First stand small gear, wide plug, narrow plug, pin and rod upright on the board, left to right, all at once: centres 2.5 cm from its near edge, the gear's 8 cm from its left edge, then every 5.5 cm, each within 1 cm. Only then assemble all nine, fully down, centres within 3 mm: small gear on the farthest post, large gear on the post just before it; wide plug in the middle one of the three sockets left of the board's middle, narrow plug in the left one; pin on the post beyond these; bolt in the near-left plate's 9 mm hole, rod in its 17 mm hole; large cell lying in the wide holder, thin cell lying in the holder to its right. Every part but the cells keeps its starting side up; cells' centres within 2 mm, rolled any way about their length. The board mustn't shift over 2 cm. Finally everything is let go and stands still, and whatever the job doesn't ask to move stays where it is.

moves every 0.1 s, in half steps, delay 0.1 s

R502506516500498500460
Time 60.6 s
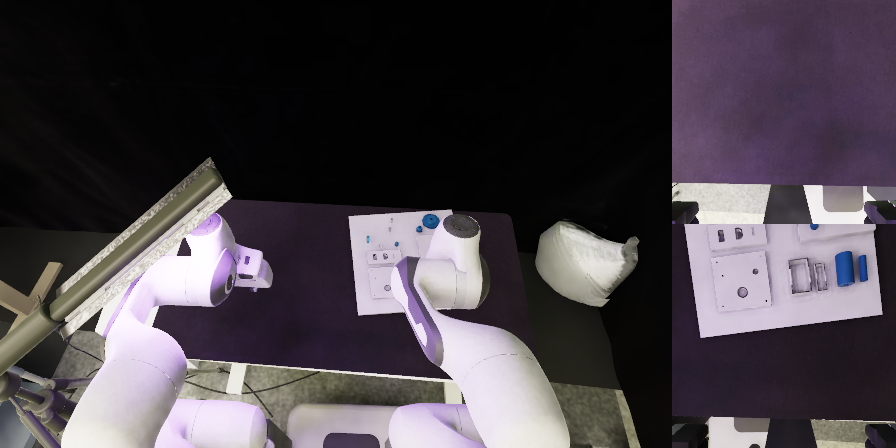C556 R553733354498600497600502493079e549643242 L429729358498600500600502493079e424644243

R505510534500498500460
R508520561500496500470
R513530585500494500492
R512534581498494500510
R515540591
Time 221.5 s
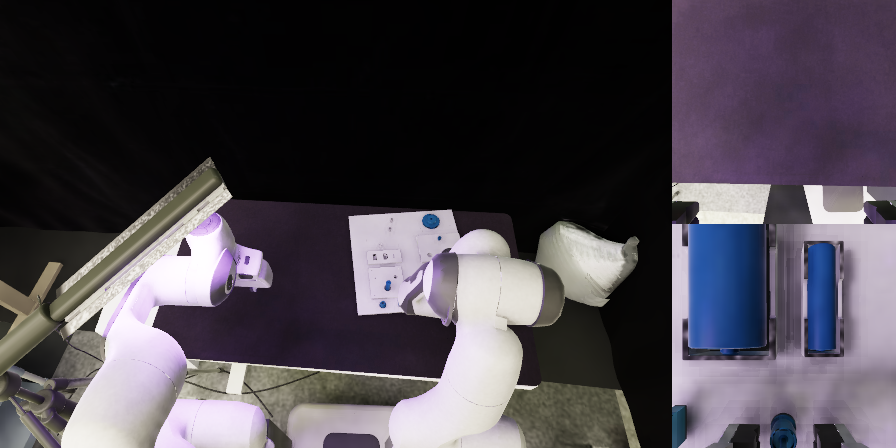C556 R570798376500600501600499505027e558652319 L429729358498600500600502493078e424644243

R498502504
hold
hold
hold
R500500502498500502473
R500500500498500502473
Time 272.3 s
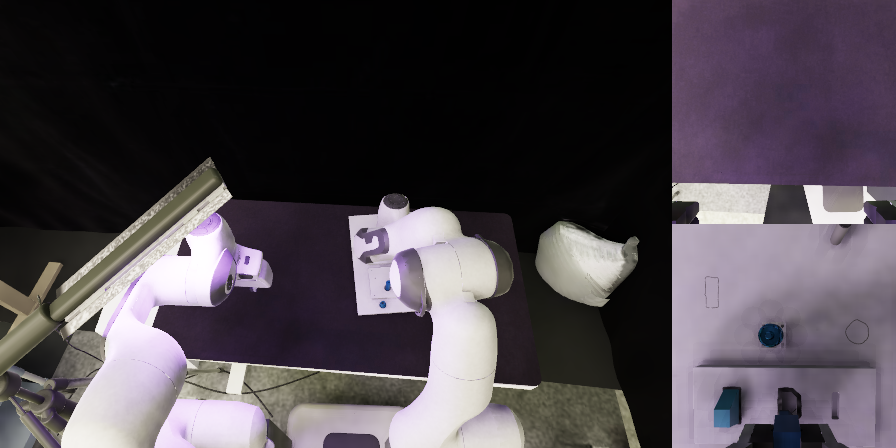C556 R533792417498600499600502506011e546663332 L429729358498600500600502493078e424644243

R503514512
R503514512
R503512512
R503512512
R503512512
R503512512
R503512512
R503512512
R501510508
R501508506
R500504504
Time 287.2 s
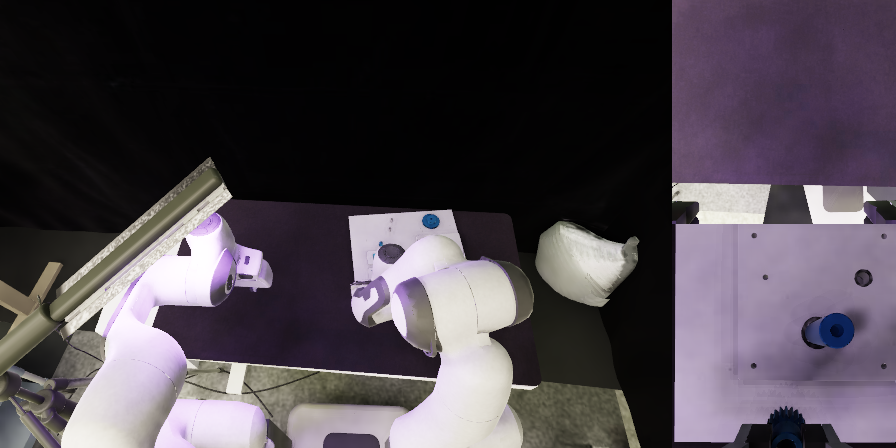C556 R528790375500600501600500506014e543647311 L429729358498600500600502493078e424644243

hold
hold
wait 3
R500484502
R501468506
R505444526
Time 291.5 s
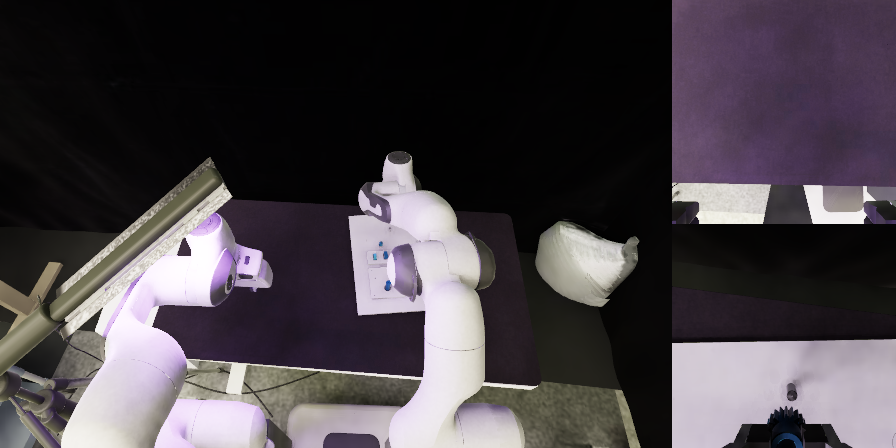C556 R541787453501600500600499504014e548684346 L429729358498600500600502493078e424644243

R510532519
R510528519
R510526519
R508524517
R505520514
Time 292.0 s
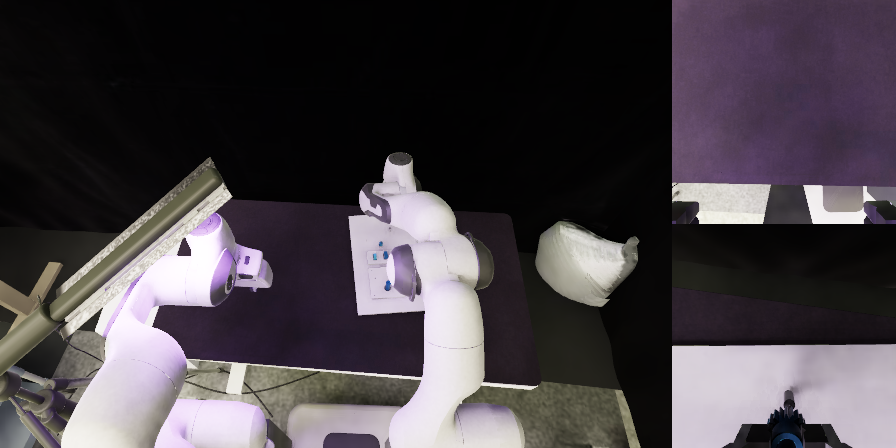C556 R542790455500600500600500505014e548686347 L429729358498600500600502493078e424644243

R501512508
R499504506
R498498502
R498494500
R498492498
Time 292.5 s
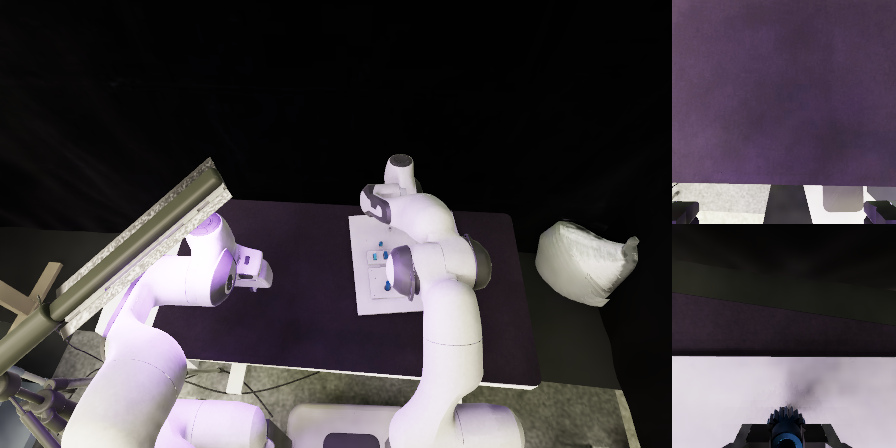C556 R542792456500600500600500506014e548689349 L429729358498600500600502493078e424644243

R498494498
R498494498
R498494496
R498496496
R498496496
R498496496
R498498496
R497500494
R497504494
R497506494
R497510494
R499512494
R499518494
R499522494
R499528494
R499532494
R497534494
R497538494
R497538494
R497536494
R497536494
R497536494
R497536494
R497536494
R497536494
R497536494
R497536494
R497536494
R497536494
R497536494
R497536494
R499526494
R499514494
R499502494
R499492494
R499492494
R499492494
R499492494
R499492494
R499492494
R499492494
R499492494
R499492494
R499494494
R499496492
R499498492
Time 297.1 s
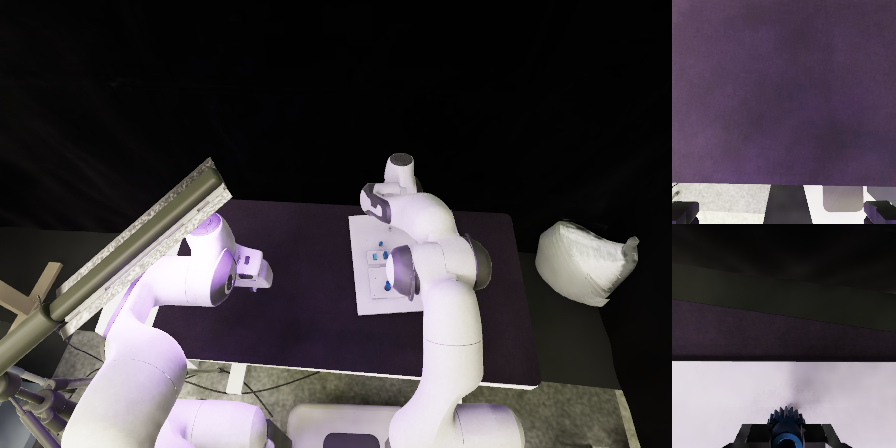C556 R542791457500600501600500506014e548688348 L429729358498600500600502493078e424644243

R499500490
R499502490
R499502490
R499502490
R499502490
R499502490
R499500492
R499500494
R498498498
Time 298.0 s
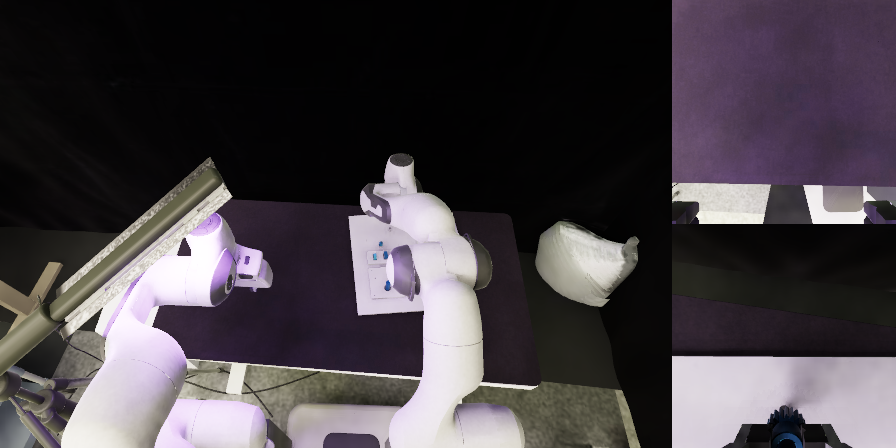C556 R542791456500600501600500506014e548688348 L429729358498600500600502493078e424644243

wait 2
R498502500
R498506500
R498510500
R498512500
R498512502
R498514504
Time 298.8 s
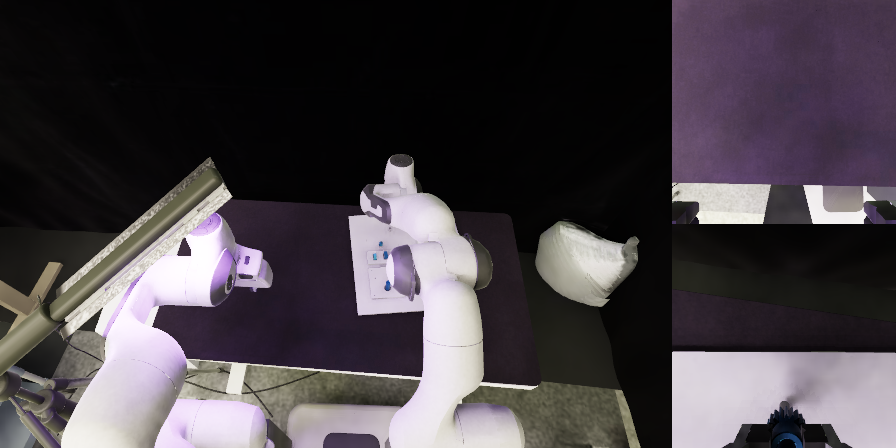C556 R542792455500600500600500506014e548688348 L429729358498600500600502493078e424644243

R499518506
R499522506
R499526508
R499530508
R499532508
R499536508
R499536508
R499538508
R499538506
R499538506
R499538506
R499538506
R499538506
R499536506
R499538506
R499536506
R499536506
R499536506
R499536506
R499536506
R499536506
R499526506
R499514506
R499502506
R499492506
R499492506
R499492506
R499492506
R499492506
R499492506
R499492506
R498492504
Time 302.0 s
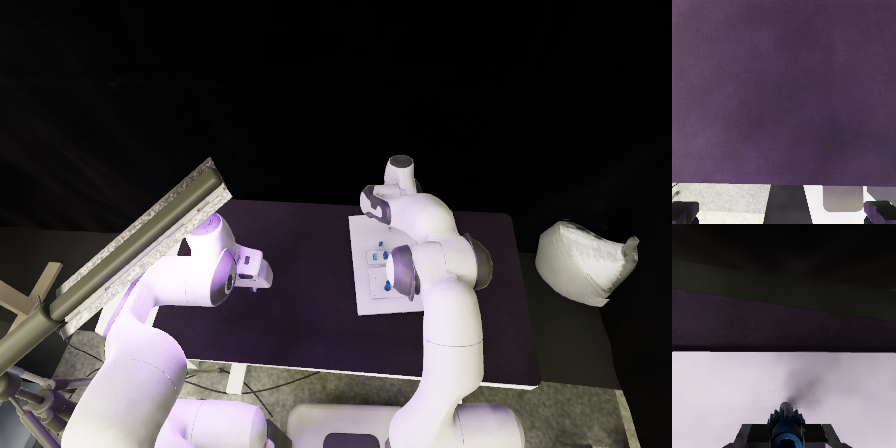C556 R542792455500600501600500506014e548688348 L429729358498600500600502493078e424644243

R500494504
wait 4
R500502498
R502506498
R502508498
R502512498
R500514498
R502518498
R502522498
R500528498
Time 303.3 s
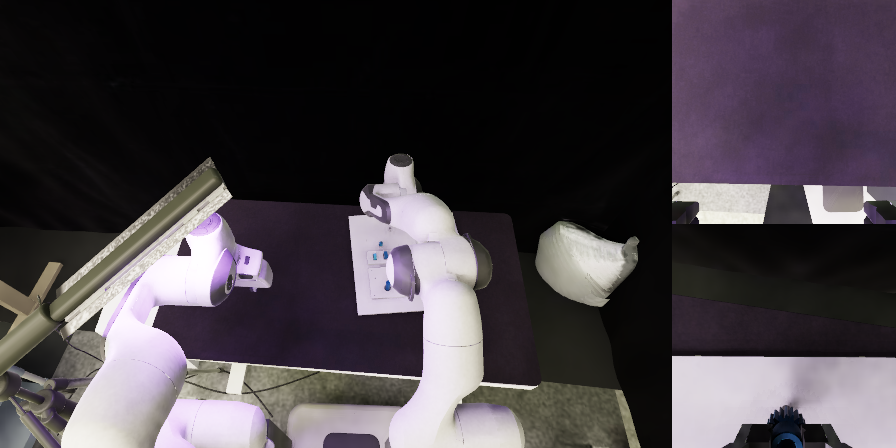C556 R542791456500600501600500506014e548688348 L429729358498600500600502493078e424644243

R500530498
R500532500
R500530502
R500530502
R500532502
R500532502
R500532502
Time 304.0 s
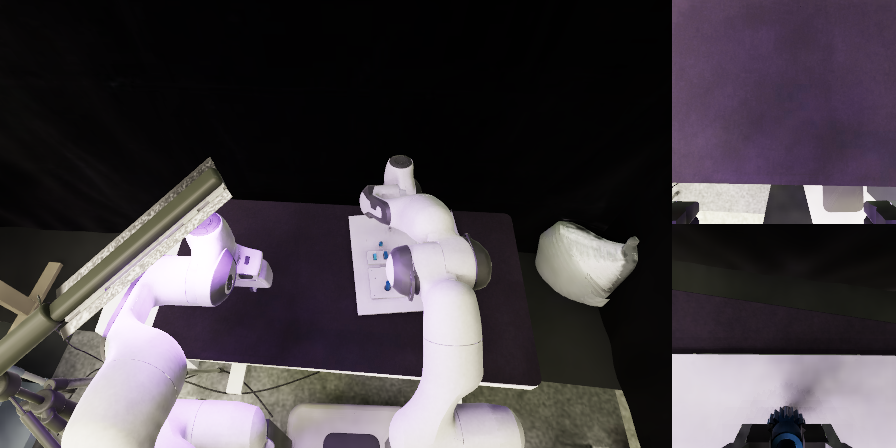C556 R542793455500600501600500506014e548689349 L429729358498600500600502493078e424644243

R500530502
R500526502
R500522502
R500514502
R500506502
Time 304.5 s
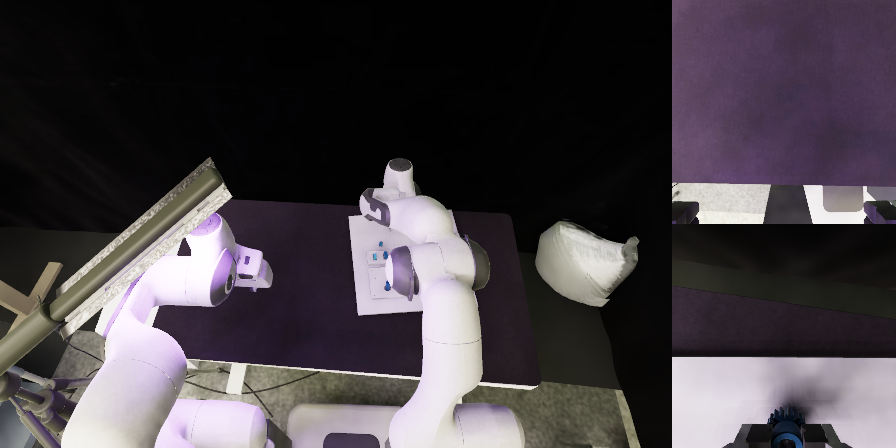C556 R542797455500600500600500506014e548690349 L429729358498600500600502493078e424644243

hold
hold
R500500502500500500514
R500500502500500500512
R500500502500500500512
hold
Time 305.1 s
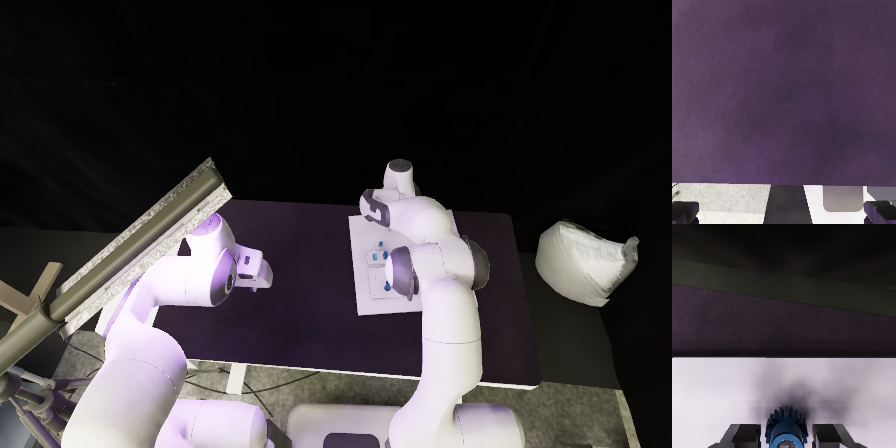C556 R542798455500600500600500506027e548691349 L429729358498600500600502493078e424644243

R500492504
R501490506
R500490504
R500492500
R502494500
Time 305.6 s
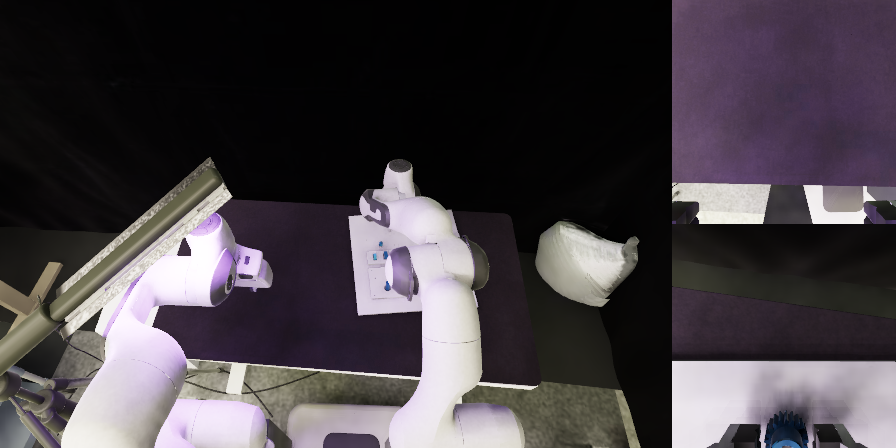C556 R542798456500600500600500506026e548691349 L429729358498600500600502493078e424644243

R502494498
R502494498
R502494498
R502494498
R502494498
R502494498
R502494498
R502494498
R502494498
R502496498
R502496498
R500478498
R500460498
R520438496
R539422492
R567434485
R588452479
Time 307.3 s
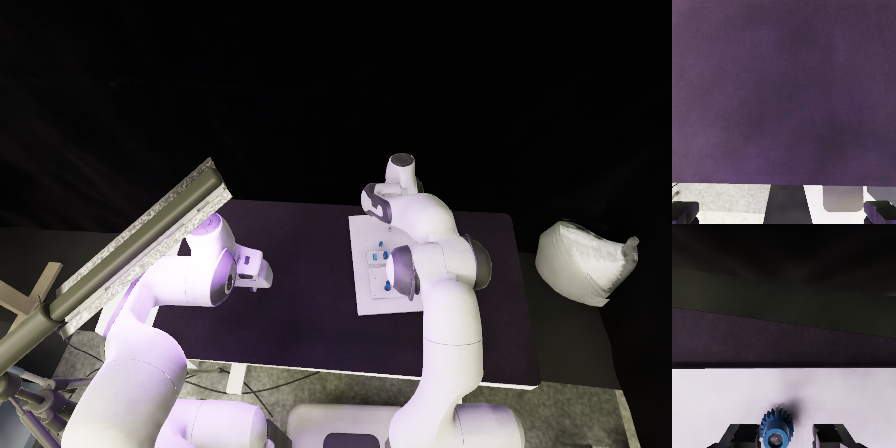C556 R545790458500600503600499505026e549689349 L429729358498600500600502493078e424644243

R600474474494498503500
R574492473494496503500
R572500473494496503500
R570502473494494503500
R574500476494494503500
